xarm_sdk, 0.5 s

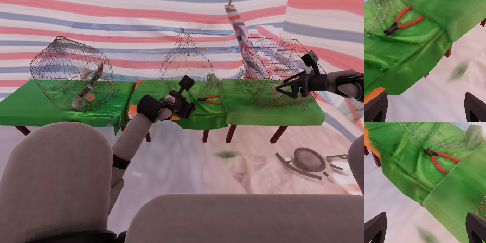R 590 -349 408, 66 56 -51, 67 -74 5, 69. L 557 36 331, 66 -53 -53, -67 -73 -10, 68. Base. Camera 64 62 735, 69 0 -72, 0 -100 1
right.set_servo_cartesian([589.8, -348.8, 408.0, 174.0, -59.4, 47.3])
right.set_gripper_position(654)
left.set_servo_cartesian([557.3, 35.8, 331.3, -168.8, -57.2, -52.0])
left.set_gripper_position(638)
base.move(0.0, 0.0, 0.0)

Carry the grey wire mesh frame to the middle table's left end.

right.set_servo_cartesian([590.5, -349.4, 411.3, 173.9, -59.7, 47.6])
right.set_gripper_position(663)
left.set_servo_cartesian([553.8, -5.5, 371.4, -168.6, -59.6, -58.9])
left.set_gripper_position(640)
